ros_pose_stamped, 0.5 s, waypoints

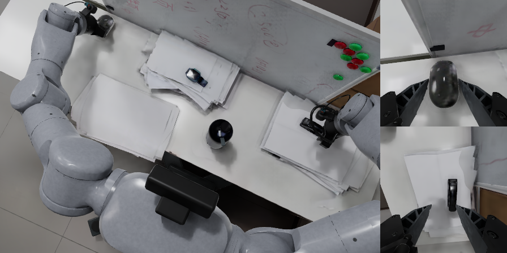R 413 -329 142, 0 -1 -100, 99 -14 0, 50. L 459 551 41, 49 -4 -87, -13 -99 -3, 61. Camera 89 -1 1148, 15 7 -99, 43 -90 0
right_pose: {position: {x: 0.4131, y: -0.3286, z: 0.1424}, orientation: {x: 0.753, y: 0.657, z: -0.003, w: 0.001}}
right_gripper: {position: 0.0502}
left_pose: {position: {x: 0.4589, y: 0.5508, z: 0.0406}, orientation: {x: 0.964, y: -0.068, z: 0.257, w: 0.003}}
left_gripper: {position: 0.0608}

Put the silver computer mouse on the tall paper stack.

right_pose: {position: {x: 0.4131, y: -0.3287, z: 0.1423}, orientation: {x: 0.754, y: 0.657, z: -0.003, w: 0.001}}
right_gripper: {position: 0.0511}
left_pose: {position: {x: 0.4604, y: 0.5469, z: 0.0665}, orientation: {x: 0.963, y: -0.073, z: 0.261, w: 0.001}}
left_gripper: {position: 0.0498}
